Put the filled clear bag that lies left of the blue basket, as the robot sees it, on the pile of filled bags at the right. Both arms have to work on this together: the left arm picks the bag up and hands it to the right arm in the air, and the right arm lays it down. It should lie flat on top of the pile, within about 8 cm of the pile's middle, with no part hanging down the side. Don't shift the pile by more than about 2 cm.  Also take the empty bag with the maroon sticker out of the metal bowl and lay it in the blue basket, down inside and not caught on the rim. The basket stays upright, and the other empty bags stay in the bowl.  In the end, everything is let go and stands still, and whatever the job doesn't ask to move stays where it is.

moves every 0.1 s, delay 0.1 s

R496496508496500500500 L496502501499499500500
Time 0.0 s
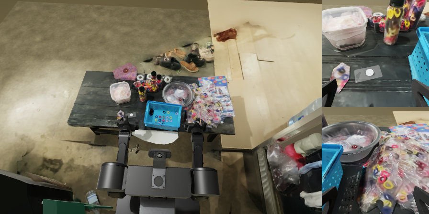C560 R562786388501536593600500499099e571797273 L448788390504538592600499496099e432797274

R494492516493500499500 L491505503498498500500
R488482530492499499491 L488507504497498500494
R485484535488498500491 L484507506496497500494
R481487541486498500489 L479506508496496501492
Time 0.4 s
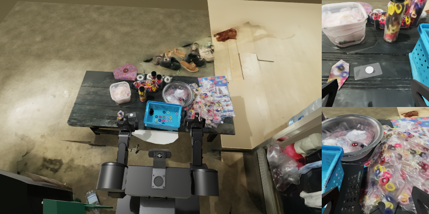C560 R560783395501548588600500500092e571797284 L448790390504541591600498496095e432797275

R481489543485499499494 L478506509497495501500
R479494546484498499490 L476508509496495500493
R478498546483498500493 L476510509494495500495
R479503546482499499490 L472509511495494501491
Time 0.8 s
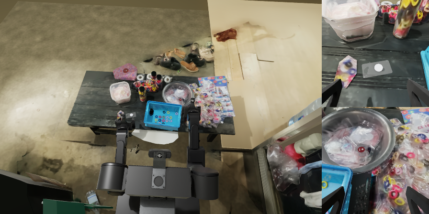C560 R554779411499567575600499502078e568790310 L441794393500548588600498501085e431797278

R478505545482498499494 L472509511495494501494
R480511541481498499490 L473511510494495501492
R483516538481498499493 L475510509495495500500
R485525530480498499495e497463540 L478510509495495500494
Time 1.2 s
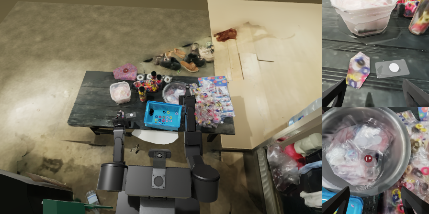C560 R548779428498582557600499504064e564778332 L433798396495554584600499507073e429796282

R487531524479498499500e498463536 L482511509495496500500
R495536516481498497500 L486511509496496501500
R499537511483500499500 L487510508497496501500
R496534505486499500500 L491510507497497501500
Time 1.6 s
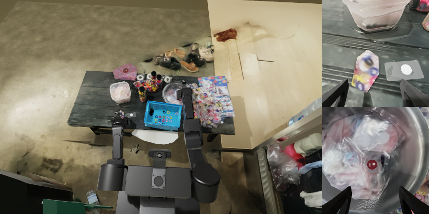C560 R545789437499593535600499506062e563765345 L429802399491560580599499512069e428796286

R494528502489499500500 L493509506497497500500
R496515500494499500500 L495505504
R496506499497499500500 L496501503
R496500500 L497499502
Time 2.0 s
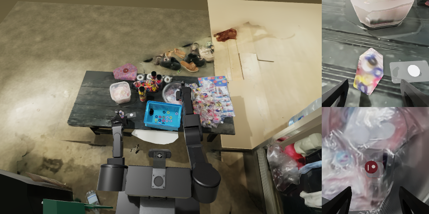C560 R545798438499597524600499507061e562760349 L427805401490562578599499514069e428796288

R496499501 L497499502
R496499501 L498499502
R496499501 L498499501
R496499501
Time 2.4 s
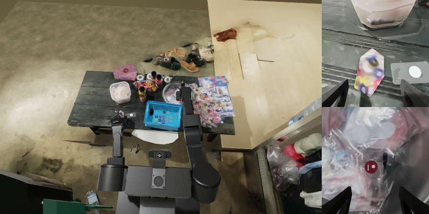C560 R544798438499597524600499507061e562760349 L427805401489562578599500515069e428796288

R497500500
hold
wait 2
R499508505502500501500 L495506507
R497514510504500501500 L491511513
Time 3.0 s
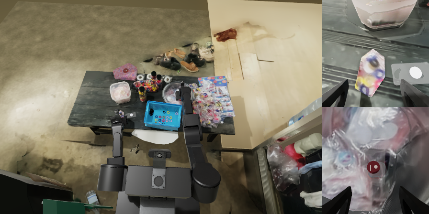C560 R544798439498597525600500507061e562759349 L426805402488562578599500515069e428795289

R498515506 L492512512499501500500
R498513503500500500500 L493512508
R499510503502500500500 L492511506
R500510502 L494511506
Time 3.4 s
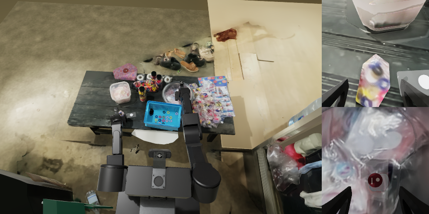C560 R543803442498596529600500507061e561758350 L424809406489562578599500515069e427795292

R500510501 L495509505
R500507500500500500500 L496505503
R500504500 L497506501
R500505501 L498506501
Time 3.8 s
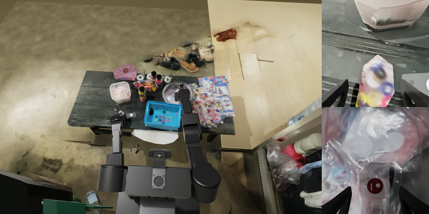C560 R543806443498595530600500507061e561758351 L423812408489562578599500515069e426794293

R500508500e503496502 L498508500
R500509498 L498508500
R507504500499500497500 L499506500
R508500501 L499503500
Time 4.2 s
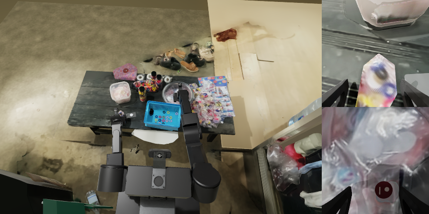C560 R540808442495595530600502509061e561757351 L423814408488562578599500515069e426794293

R508499502
R507500501
R507500501
R508500501
